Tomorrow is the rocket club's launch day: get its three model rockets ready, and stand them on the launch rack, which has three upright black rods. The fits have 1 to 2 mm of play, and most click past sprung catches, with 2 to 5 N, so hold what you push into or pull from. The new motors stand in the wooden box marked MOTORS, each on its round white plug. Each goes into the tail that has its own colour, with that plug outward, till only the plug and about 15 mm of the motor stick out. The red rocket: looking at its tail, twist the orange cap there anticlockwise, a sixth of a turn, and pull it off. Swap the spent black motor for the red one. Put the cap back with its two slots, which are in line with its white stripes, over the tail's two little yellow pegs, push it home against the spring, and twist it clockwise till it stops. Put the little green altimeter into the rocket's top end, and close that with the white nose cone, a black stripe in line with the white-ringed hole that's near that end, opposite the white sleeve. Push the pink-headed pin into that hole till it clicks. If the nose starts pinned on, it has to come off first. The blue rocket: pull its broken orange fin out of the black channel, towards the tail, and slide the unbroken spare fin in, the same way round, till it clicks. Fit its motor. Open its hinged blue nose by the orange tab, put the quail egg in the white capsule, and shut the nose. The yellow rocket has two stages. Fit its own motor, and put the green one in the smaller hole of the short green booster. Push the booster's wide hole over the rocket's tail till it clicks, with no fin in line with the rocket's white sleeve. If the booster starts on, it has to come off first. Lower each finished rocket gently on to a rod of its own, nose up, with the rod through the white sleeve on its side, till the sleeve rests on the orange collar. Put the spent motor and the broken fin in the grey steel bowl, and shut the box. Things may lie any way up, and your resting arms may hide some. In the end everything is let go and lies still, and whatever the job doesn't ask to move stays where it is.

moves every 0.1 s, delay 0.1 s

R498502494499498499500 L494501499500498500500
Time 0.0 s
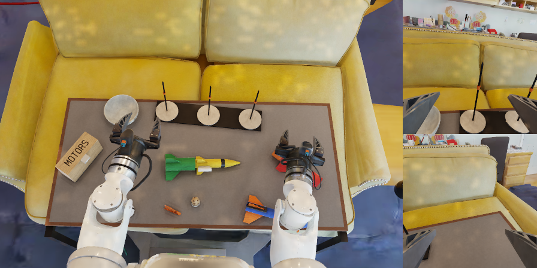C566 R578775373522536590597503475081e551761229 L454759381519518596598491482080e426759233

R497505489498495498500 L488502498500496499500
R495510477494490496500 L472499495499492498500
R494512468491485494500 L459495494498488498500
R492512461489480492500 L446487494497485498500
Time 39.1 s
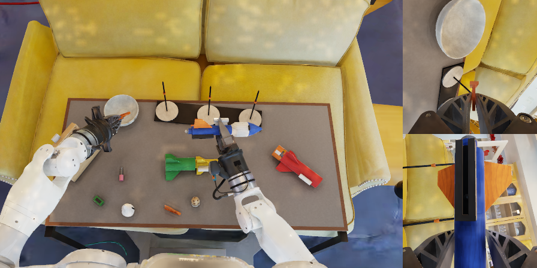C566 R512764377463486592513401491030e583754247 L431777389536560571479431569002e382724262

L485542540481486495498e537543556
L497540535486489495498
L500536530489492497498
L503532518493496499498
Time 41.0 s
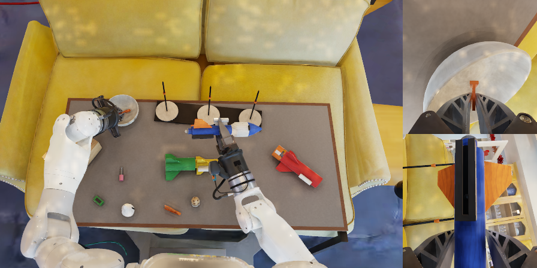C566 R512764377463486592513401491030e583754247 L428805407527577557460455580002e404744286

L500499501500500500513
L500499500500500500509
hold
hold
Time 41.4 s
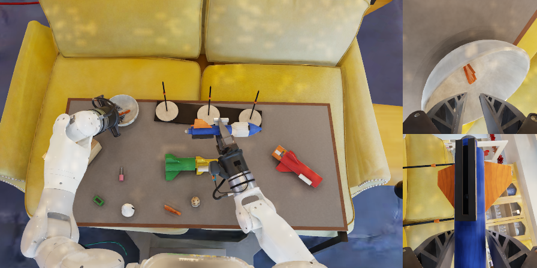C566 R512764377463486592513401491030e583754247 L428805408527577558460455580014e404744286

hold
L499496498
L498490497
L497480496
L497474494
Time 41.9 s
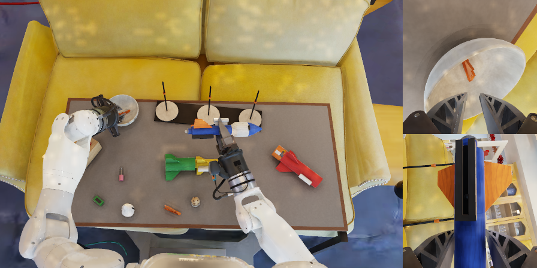C566 R512764377463486592513401491030e583754247 L427802407527578557460455580014e403743285

L504473486497505502500e495498496
L511476478494510503500e495495501
L524481468492514504500
L531487457490517505500
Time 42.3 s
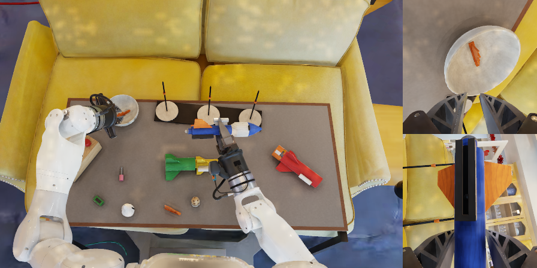C566 R512764377463486592513401491030e583754247 L430793399529582549469460586014e400741284

L538493451490517505500
L538497450491516505500
L539502448491516505507
L537504447491515505507
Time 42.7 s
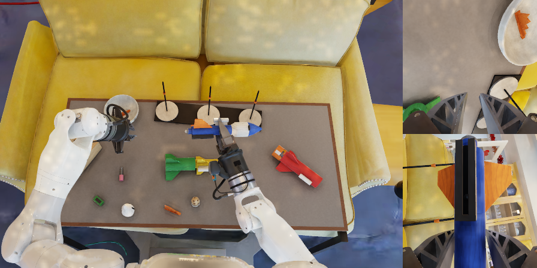C566 R512764377463486592513401491030e583754247 L444791378532590529493472596015e396738282

L535506446491515504506
L535508446491514504500e490488499
L533511445491513504500e490487500
L531512445492514504500
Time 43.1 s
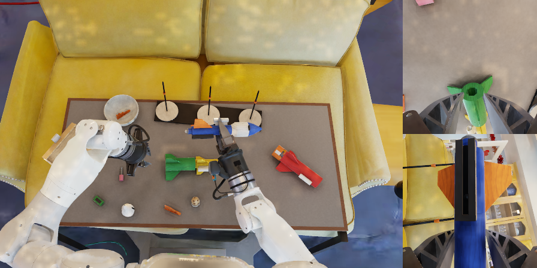C566 R512764377463486592513401491030e583754247 L457794355530595510514485598022e393736281

L529514444492513504500
L526516444493512504500
L521517450494510502500e495494498
L515516458495507501500e493490499
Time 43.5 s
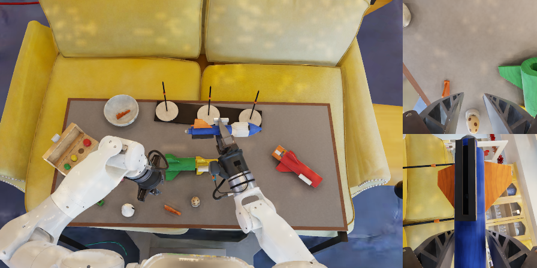C566 R512764377463486592513401491030e583754247 L468800333525597496532496595023e393735281

L505512473497504502500
L504507482498503501500
L501504493
L500502498e497494502
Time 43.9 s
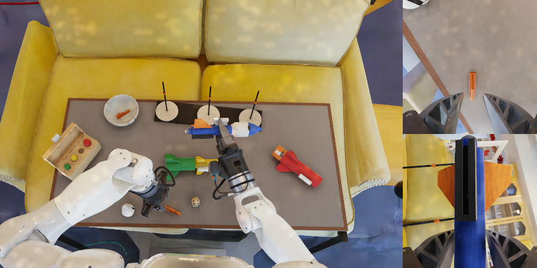C566 R512764377463486592513401491030e583754247 L470804322523597490537500593023e391733280

Le497494503
hold
hold
hold
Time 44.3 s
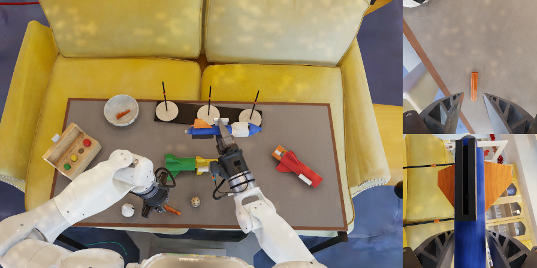C566 R512764377463486592513401491030e583754247 L470804322523597490538500593023e390732281

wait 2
L501503500
L502507500
L503509500
L504510498e500497504
L504509498e499496505
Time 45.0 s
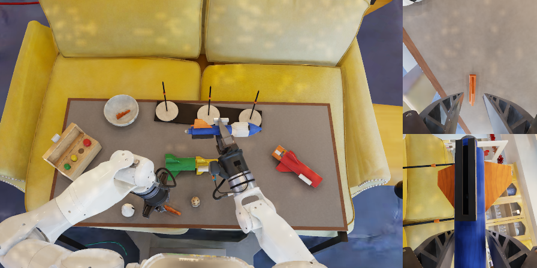C566 R512764377463486592513401491030e583754247 L471807322523597491537500593023e391732281

L501508499
L501506499500501500500
L502505499
L502507499
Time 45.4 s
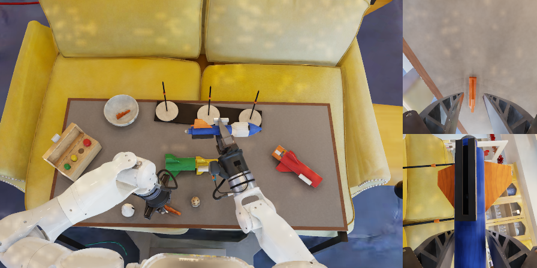C566 R512764377463486592513401491030e583754247 L471809322523597491538500593023e391732282

L502507498
L502504498500500500477
L502501499500500500477
L501500499500500500490e499497503
